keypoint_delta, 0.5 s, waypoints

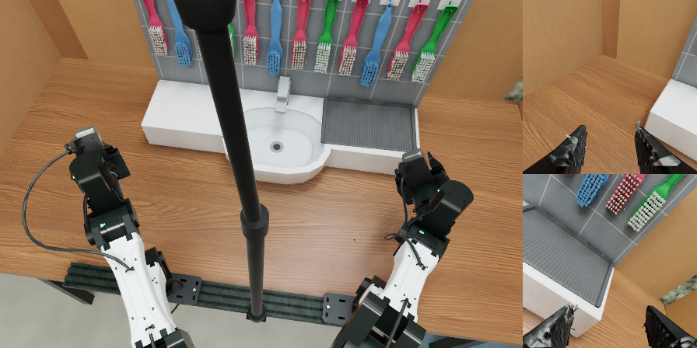R 359 746 478, 9 18 98, 80 -60 4, 48. L -371 696 478, -44 26 86, 89 0 45, 40. Camera 981, 0 86 51, 100 0 0

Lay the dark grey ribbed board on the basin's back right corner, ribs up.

R500502497500504501508500499 L500500500504501502496501498
